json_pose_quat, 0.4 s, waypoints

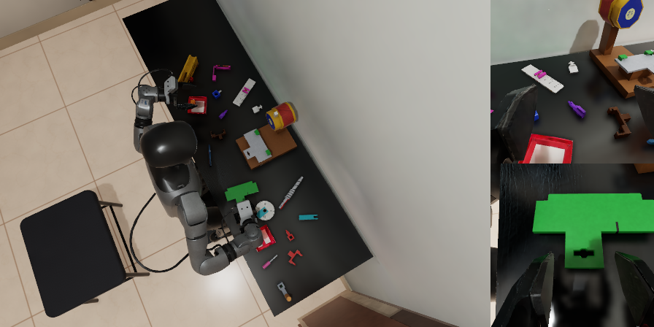R 154 -152 33, 10 76 -64, 99 -13 -1, 50. L 164 286 176, 91 -34 -23, -33 -94 8, 80. Camera 87 -322 1257, 12 25 -96, 90 -44 0
{"right": {"position": [0.154, -0.152, 0.033], "rotation": [0.282, -0.682, -0.594, -0.319], "gripper": 0.050}, "left": {"position": [0.164, 0.286, 0.176], "rotation": [0.134, 0.777, -0.110, 0.606], "gripper": 0.080}}

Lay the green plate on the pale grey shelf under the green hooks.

{"right": {"position": [0.156, -0.134, 0.012], "rotation": [0.279, -0.686, -0.592, -0.318]}}
